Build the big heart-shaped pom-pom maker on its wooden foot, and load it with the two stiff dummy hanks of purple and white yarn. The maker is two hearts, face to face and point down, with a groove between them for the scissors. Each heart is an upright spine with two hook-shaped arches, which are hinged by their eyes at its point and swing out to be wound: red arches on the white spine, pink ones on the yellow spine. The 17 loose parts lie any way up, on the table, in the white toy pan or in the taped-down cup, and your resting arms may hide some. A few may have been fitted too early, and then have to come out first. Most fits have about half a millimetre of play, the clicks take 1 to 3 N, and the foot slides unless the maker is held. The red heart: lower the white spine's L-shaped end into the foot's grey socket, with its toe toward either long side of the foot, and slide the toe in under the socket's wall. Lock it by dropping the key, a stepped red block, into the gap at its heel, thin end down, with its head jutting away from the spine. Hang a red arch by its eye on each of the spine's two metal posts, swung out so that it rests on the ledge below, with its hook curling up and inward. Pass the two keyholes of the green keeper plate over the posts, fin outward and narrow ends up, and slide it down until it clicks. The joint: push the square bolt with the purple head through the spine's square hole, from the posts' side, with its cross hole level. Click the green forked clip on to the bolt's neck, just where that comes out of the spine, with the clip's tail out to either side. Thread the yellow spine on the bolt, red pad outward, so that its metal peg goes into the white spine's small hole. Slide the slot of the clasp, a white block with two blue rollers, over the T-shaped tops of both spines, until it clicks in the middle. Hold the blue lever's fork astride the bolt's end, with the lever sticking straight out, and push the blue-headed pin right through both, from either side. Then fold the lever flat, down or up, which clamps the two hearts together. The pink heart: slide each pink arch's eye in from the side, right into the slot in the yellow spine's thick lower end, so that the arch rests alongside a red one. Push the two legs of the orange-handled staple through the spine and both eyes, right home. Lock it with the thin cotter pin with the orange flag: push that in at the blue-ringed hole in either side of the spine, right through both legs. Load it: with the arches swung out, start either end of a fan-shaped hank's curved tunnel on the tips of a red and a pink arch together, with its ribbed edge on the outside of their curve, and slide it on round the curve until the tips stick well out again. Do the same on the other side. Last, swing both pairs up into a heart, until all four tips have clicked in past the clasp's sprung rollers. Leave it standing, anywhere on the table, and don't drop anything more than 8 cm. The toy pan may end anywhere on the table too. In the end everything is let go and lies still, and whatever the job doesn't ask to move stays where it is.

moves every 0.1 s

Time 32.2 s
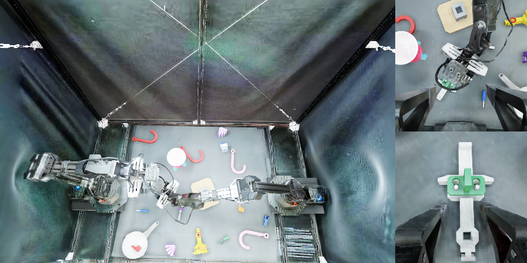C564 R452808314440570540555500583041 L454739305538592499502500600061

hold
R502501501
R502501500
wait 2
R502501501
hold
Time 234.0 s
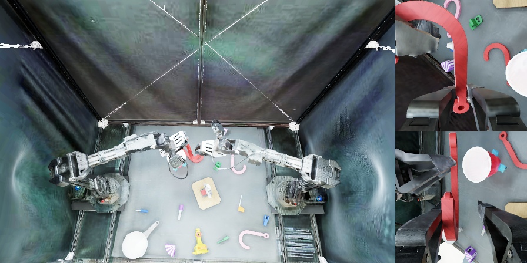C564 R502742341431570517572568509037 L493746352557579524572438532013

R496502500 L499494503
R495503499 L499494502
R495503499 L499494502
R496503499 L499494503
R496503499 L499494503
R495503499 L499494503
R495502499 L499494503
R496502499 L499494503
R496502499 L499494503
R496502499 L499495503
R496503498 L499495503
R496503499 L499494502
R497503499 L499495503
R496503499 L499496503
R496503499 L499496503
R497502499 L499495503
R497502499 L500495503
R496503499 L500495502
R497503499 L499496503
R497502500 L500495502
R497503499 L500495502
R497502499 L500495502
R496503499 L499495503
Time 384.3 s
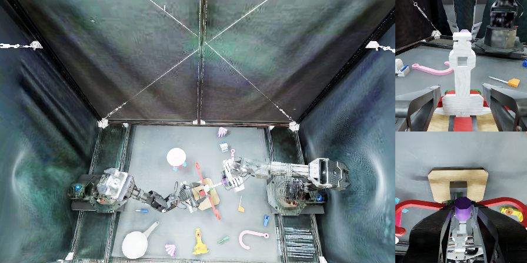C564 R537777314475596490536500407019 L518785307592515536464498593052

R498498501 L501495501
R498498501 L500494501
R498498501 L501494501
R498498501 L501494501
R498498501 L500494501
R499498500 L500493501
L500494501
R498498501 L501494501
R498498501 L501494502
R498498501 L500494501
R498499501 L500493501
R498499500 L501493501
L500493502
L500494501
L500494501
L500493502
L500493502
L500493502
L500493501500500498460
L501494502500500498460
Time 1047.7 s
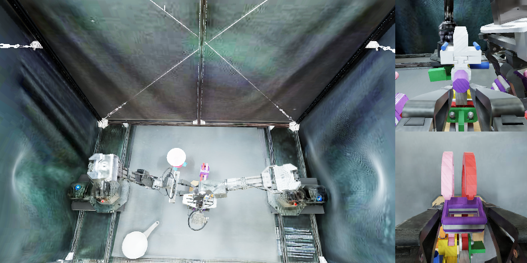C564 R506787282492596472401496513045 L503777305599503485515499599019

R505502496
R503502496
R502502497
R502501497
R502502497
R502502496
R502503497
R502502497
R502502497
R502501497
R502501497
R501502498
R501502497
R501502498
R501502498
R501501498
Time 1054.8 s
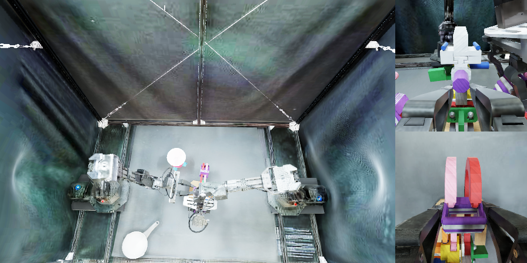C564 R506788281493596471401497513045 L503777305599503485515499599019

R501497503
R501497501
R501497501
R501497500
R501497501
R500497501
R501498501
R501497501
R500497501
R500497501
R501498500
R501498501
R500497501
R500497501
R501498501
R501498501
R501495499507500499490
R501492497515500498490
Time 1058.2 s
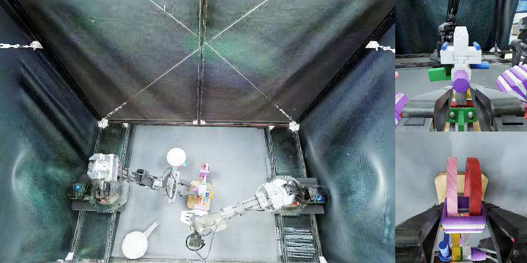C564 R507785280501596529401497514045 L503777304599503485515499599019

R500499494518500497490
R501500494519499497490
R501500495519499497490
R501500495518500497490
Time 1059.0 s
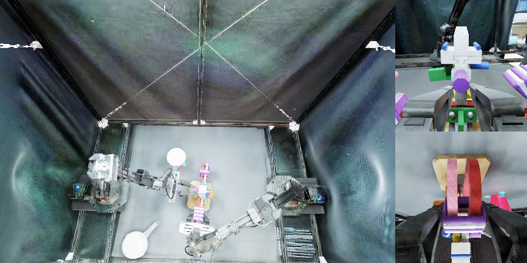C564 R507784279506579561401497514045 L503777304599503485516499599019

R501503496
R501503497
R502503496
R502503496
R502503496
R502503497
R502503496
R501503497
R502503496
R502503497
R502503496
R502502499499499500490
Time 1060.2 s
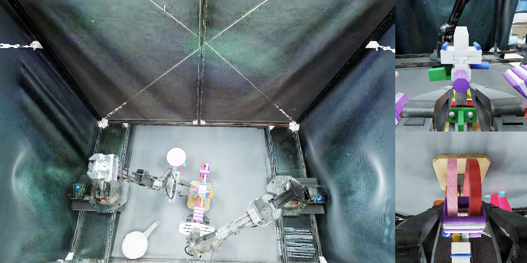C564 R507784279506579561401497514045 L503777304599503485516499599019

R503502503
R503501503
R503501503
R502502502
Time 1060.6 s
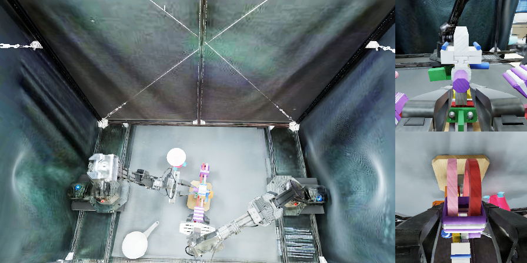C564 R507784279505580560401496513045 L503777304599503485515499599019

R503502502
R503502502
R503502502
R502502502
R503502503
R503502502
R503502502
R502501502
R503502502
R503501502
R503502502
R502501502
R503502502
R503502502500500499514
R502501502500500499511
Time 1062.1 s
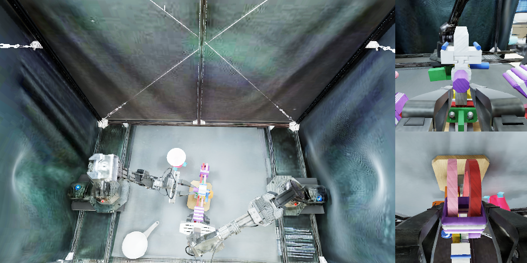C564 R507785279505580560401496512050 L503777305599503485515499599019

R503501502500500499509
R502500502
R502499503
R501499503
R501496501499500501500
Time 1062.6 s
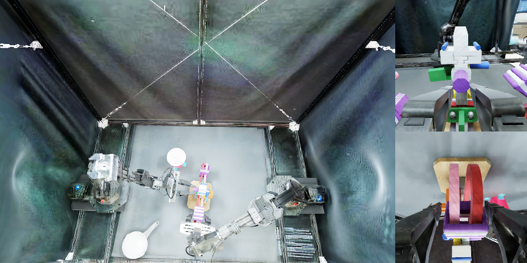C564 R507785279505580559401497512054 L503777305599503485515499599019

R501494498497500502500
R501491497496500502500
R501487497496500503500
R501488499498500503484
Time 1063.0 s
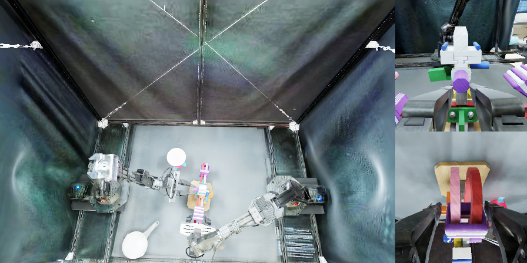C564 R507785277504583556401496512051 L503777305599503485515499599019

R501490500499500502484
R501492501500500502490
R501492501500499501494
R502492502500500501494
R501492501500500501494
R501492501500500501504
R502492501
R501494497
R500495493499500501500
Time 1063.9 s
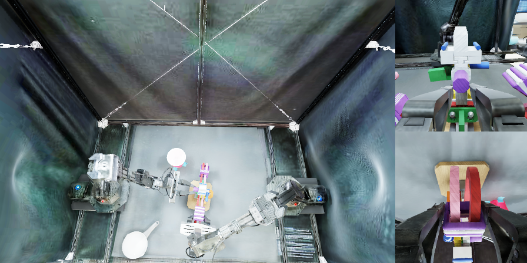C564 R507785277504583556401496513045 L503777305599503485515499599019

R499496490
R499499490499499501500
R499501488
R499503486498498502500
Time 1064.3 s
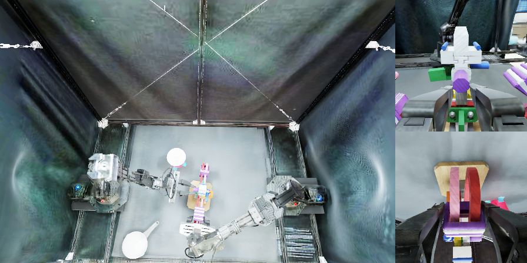C564 R506785277504583556401496514045 L503777304599503485515499599019

R499503485498498501500
R499504485497498501500
R500505483497498501500
R500507482497497501500
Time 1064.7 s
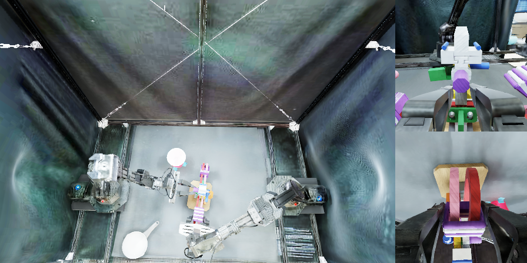C564 R506785276504583555401495515045 L503777304599503484516499599019

R500509482497497501500
R500511481497497501500
R500514481496497501500
R501516480496497500500 L500501502
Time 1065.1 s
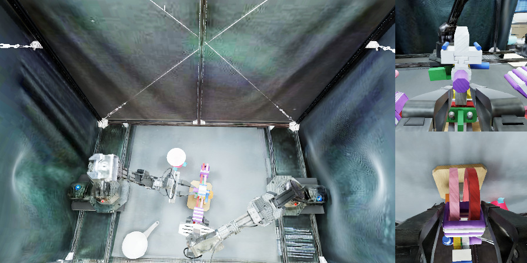C564 R505786276504583555401494516045 L503777304599503484516499599019

R502518480496496500500 L500500503
R502520480496496500500 L501500502
R502519480496496499500 L501500503
R503519481496496499500 L501500503
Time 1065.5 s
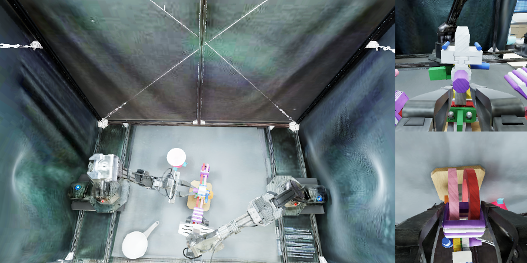C564 R505786276503584554402492516045 L503777304599503484516499599019

R503518481496496498500 L501499503
R503518481497496498500 L501500503
R503517482497496498500 L500501504
R503516482497496498500 L501500503
R503516481497496498500 L501500503
R504516481497496498500 L501500503
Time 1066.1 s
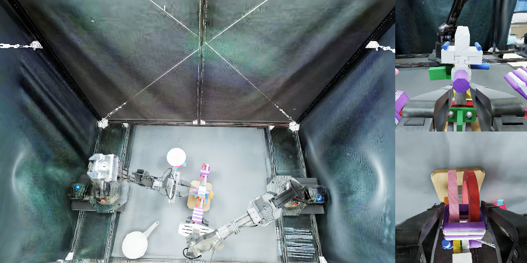C564 R505787276503584554402493516045 L503777304599503484516499599019

R504515482497496498500 L501500503
R504515482497496498500 L501500504
R504515482497496498500 L501499504
R504514483497496498500 L501500504
R504514483497496498500 L501500503
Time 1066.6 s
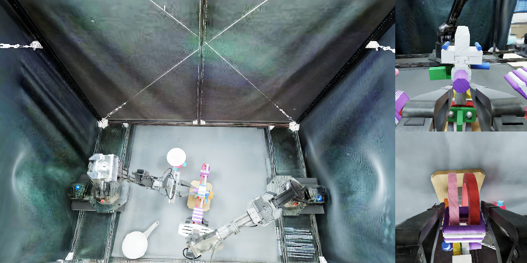C564 R505788275503584554402493516045 L503777304599503484516499599019

R504513482497496498500 L501499503
R504513483498496498500 L501500503
R504513483498496498500 L501500504
R505512483497496498500 L501500503
R505512483497496498500 L501500504
R504513483498496498500 L501499503
R504513483498496498500 L501500503
R505512483498496498500 L501499504
R504512483498496499500 L501500503
R505512483497496498500 L500500503
R504512483498496498500 L501499503
R504512483498496499500 L501500503
R504512483498496498500 L501500503
R500500500500500500500 L501500503
L501500503
R500501498 L501500503
R500502497 L500500502
R500502498 L501499503
R500502498500499500514 L501500502
R500502498499499500514 L500499502
R500501498500499500510
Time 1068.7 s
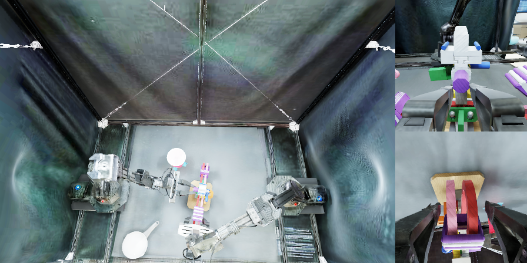C564 R504788275502585553402493516057 L503777305599503485515499599019

hold
hold
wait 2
R501498499493500501500
R501497500485500501500
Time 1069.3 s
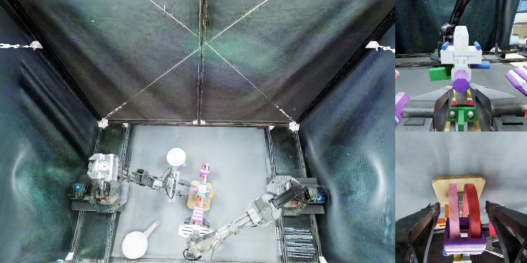C564 R505789274502586552401494515058 L503777305599503485515499599019

R500493502480500503500
R499488507479501504500
R500489507479502504500
R500488504478501504500
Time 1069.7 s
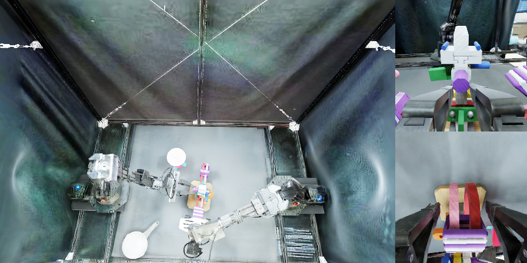C564 R505788274500596527401495516058 L503777305599503485515499599019

R500489503478501503500
R500489504478501503500
R500490503478501504500
R501490503478502504500
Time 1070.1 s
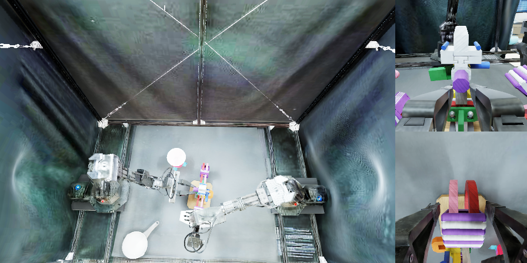C564 R505787274498600505401497517058 L503777305599503485515499599019

R500490502478502504500
R500490503478502503500
R501492503486502502500
R500493502493502502500
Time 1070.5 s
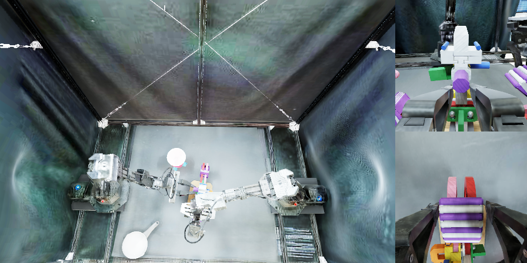C564 R505785275496598482402499519058 L503777305599503485515499599019

R500494500497501501500
R501495499
R501494500
R500495501
R500495501
R500494501
R500495501
R500495501
R500495501
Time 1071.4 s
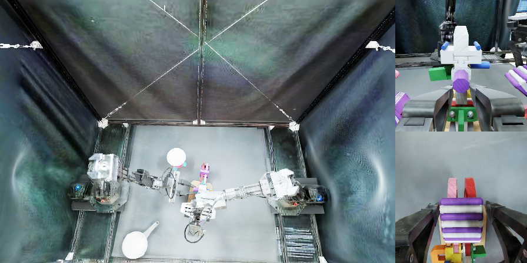C564 R505784274495598480402499519058 L503777305599503485515499599019

R500496500
R500497500
hold
hold
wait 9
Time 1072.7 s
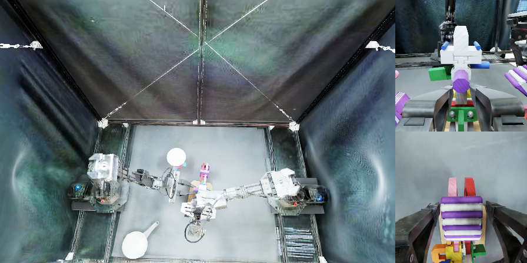C564 R505783274495598480402499519058 L503777305599503485515499599019

R500500501500500500460
R500500500500500500460
R500500500500500501460
R500500500500500500460
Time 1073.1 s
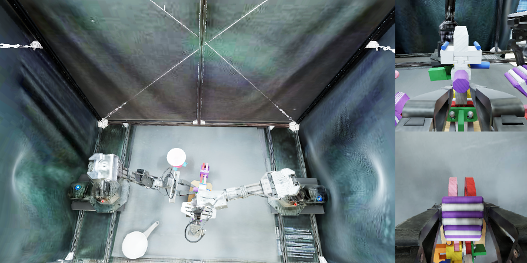C564 R505783274494598480402498519045 L503777305599503485515499599019

R500500500500500500460
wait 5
R499501497506500499490
R498502495511500498490
R498502493509499498490
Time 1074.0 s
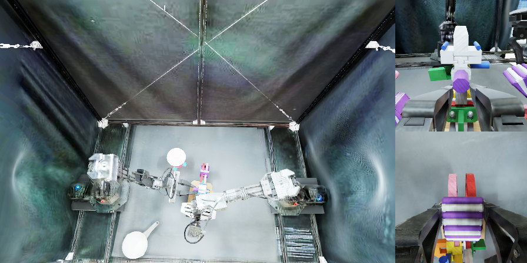C564 R505783275496599487402498520045 L503777305599503485515499599019

R498505490511498498490
R498505489514499497490
R498506488517499497490
R499506487519498496490
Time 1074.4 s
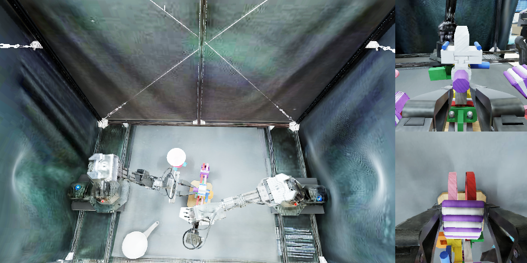C564 R505784275499600504402498521045 L503777304599503484516499599019

R499507487519498496490
R499507487519498496490 L501500502
R499506488513498497490 L501500502
R500505491506498499490
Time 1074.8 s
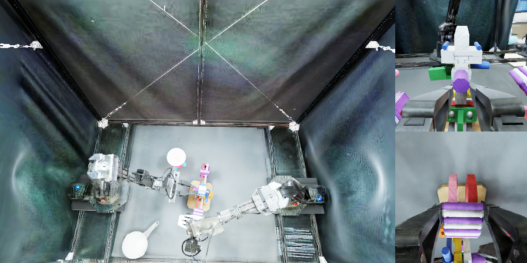C564 R505784274503598522402498520045 L503777304599503484516499599019

R500504493
R500505493
R500505493
R500504492
R500504492
R500505493
R500505492
R500504492
R500505493
R500504493
R500505492
R500504492
R500505492
R499501494
R499497495
R499497493506499498490
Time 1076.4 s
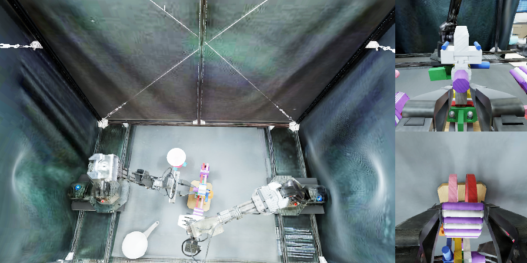C564 R505784274503597524402499520045 L503777305599503485515499599019

R497498493510499498490
R498502489514498497490
R498503488516498498490
R499503488517498498490
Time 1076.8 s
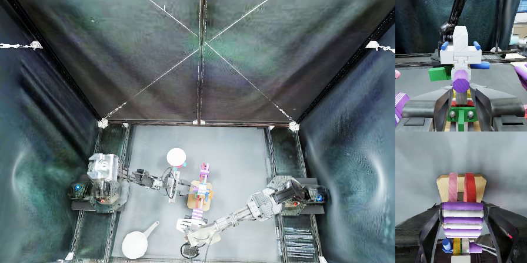C564 R504784274508592539402500520045 L503777305599503485515499599019

R499502488517498497490
R499502489511498498490
R499501489505498500490
R500500490
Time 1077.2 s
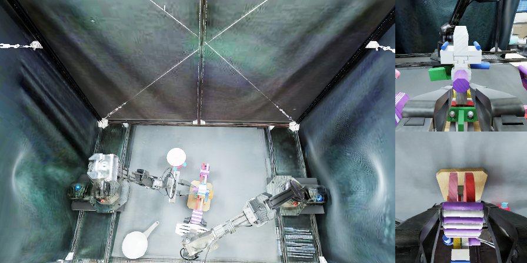C564 R504784274510586549402500520045 L503777305599503485515499599019

R500501490
R500501490
R500501490
R500501490
R500501490
R500501490
R500501490
R500501490
R500501490
R500501490
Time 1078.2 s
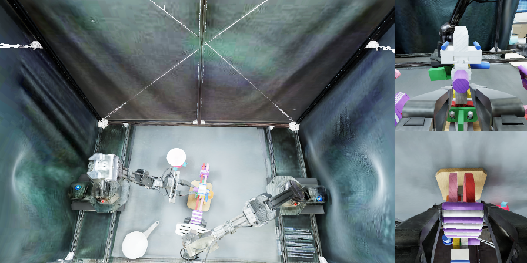C564 R504784274510586550402500519045 L503777304599503485515499599019

R500500491
R500500493
R501500493
R501500493
R501499493
R501500493
R501500493
R501500493
R501500493
R501500492
R501500493
R500501492505499499490
R500501492510499498490
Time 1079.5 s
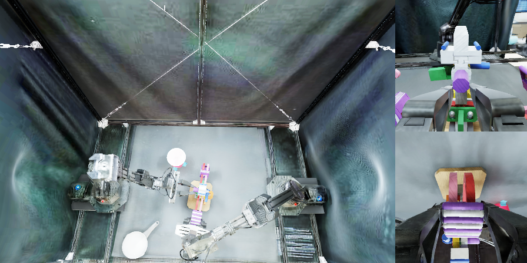C564 R504785274510584554402499520045 L503777304599503485515499599019

R501502492511499498490
R501501492511498498490
R501501493507498499507
R501500492503498499500
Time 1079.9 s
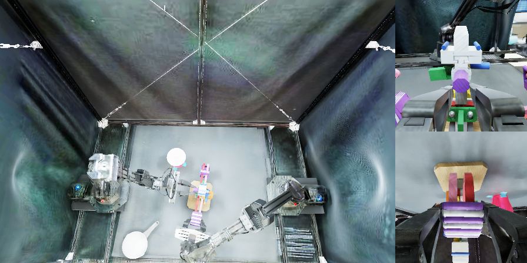C564 R504785273512577563402499520045 L503777304599503485515499599019

R501500493
R501500493
R502500493
R501501492498497500500
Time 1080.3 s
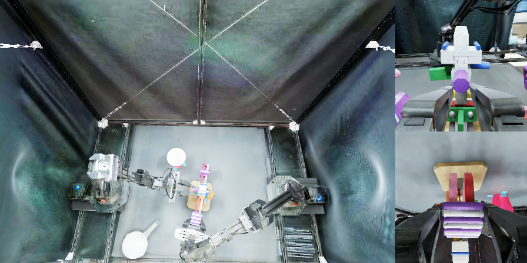C564 R504785273512577563402499521045 L503777304599503485515499599019

R501503491497497500500
R501505490496498500500
R502505490496498500500 L500501502
R501505490495498501500 L500501502
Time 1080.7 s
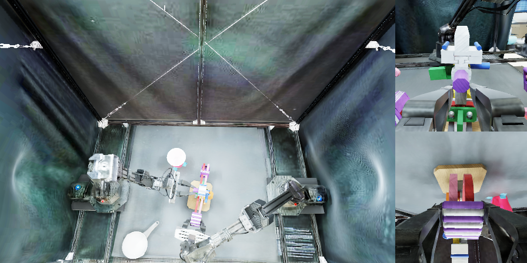C564 R503786273511578562402498520045 L503777304599503484516499599019

R501507490494498501500 L500500502
R501509490494498500500 L500500502
R501510491494498500500 L500500503
R502510490495498500500 L500501503
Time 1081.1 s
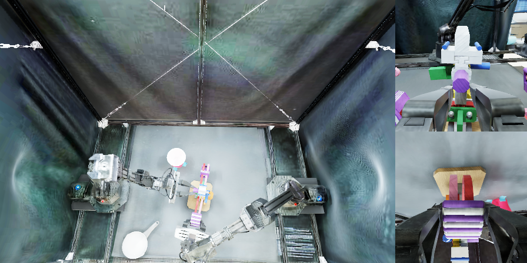C564 R503786273510580559402497520045 L503777304599503484516499599019

R502509490496498499500 L500500503
R502509491497498499500 L500501503
R502509490497498499500 L500501503
R503508491497498499500 L500501503
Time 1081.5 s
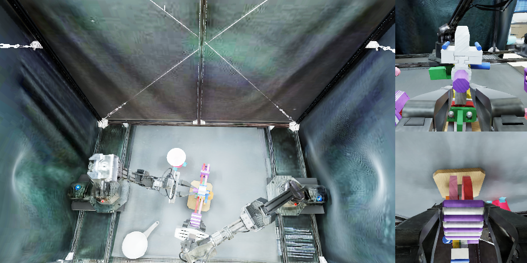C564 R503787272510581558402497520045 L503777304599503484516499599019

R503508491497498498500 L500501503
R503507491498498499500 L500500503
R503507491498498499500 L500501503
R503507491498498498500 L500500503
R503507491498498498500 L500501503
R503507492498498498500 L500501503
R503507491498498498500 L500501503
R503508492498498498500 L500500503
R503507492498498499500 L501500503
R502507492498498499500 L500500503
R503508491498498498500 L500501503
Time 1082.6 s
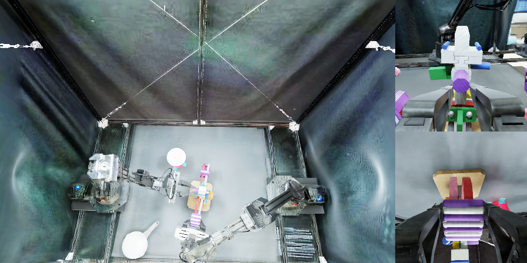C564 R503787272509581558402497520045 L503777304599503484516499599019

R503507492498498498500 L500501503
R503507491498498498517 L500500503
R503507491498498498517 L500500503
R503505495500499498511
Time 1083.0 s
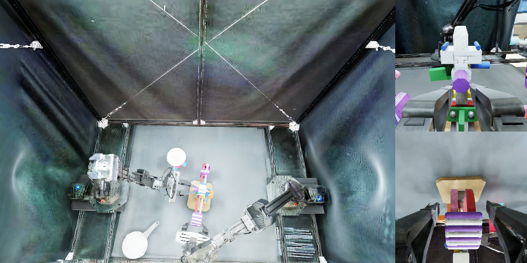C564 R504788268508582556402498518060 L504777305599503486514500599019

R500503504
R498502509
R499502510
R499501510 L499501498
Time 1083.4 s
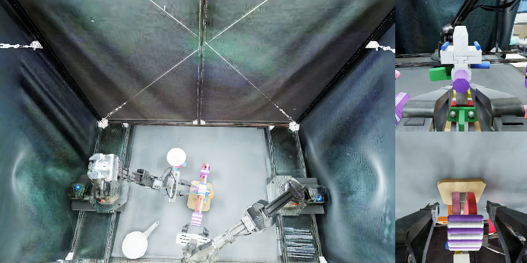C564 R504789267508582556401498517060 L504777305599503485515499599019

R499501510 L500500498
R499501510
R499501510
R499501510 L499501498
R499500510
R498500511
R499501510 L499501498
R499500510
R499501510
R499501511
R498500511
R499501509
R499502508
R499501508
R499501508
R499501508
R499501508
R499501508
R499501508
R499501508
R499501507
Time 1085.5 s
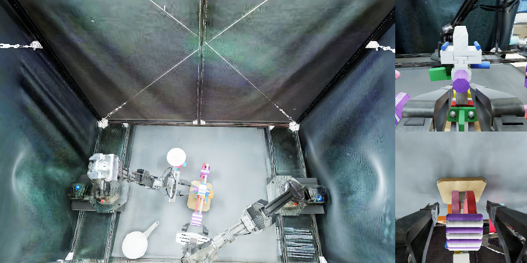C564 R504789268509582556402499517060 L504777305599503485515499599019

R499501505
R500501504
R500501505
R500501504
R500500503
R500500504
R500501504
R500501504
R500500504
R500500504
R500501503
R500501503
R500500502
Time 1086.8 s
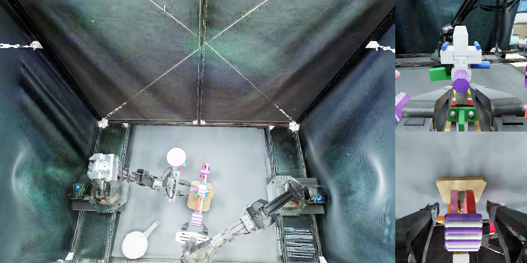C564 R504789269509582556402499518060 L503777305599503485515499599019

hold
hold
R501496504499500500496
R502491506
R502485506498500501500
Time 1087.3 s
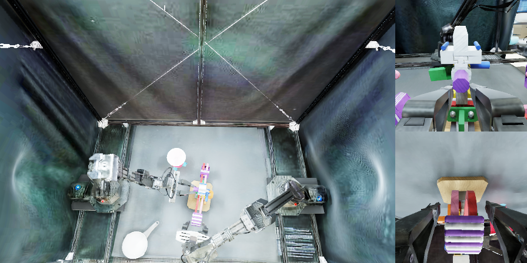C564 R504790270510582557402500518058 L503777305599503485515499599019

R502478506497501502500
R502482504498501502484
R501487502498500502484
R500491501499500501491
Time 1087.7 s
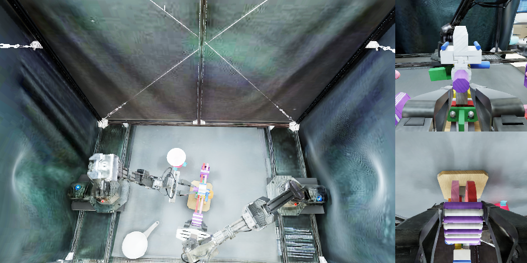C564 R505786271510582556402500518045 L503777305599503485515499599019

R500492500
R500492500
R499492499
R499492500499500502507
R500492499
R499492500
R499492500
R499493496
R498494492501500501500
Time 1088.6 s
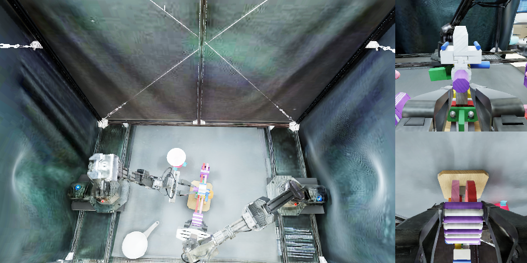C564 R505786271510582556402500518045 L503777305599503485515499599019

R498496491502500501500
R499501491504500500500
R499505490505499500500
R500505490505499499500
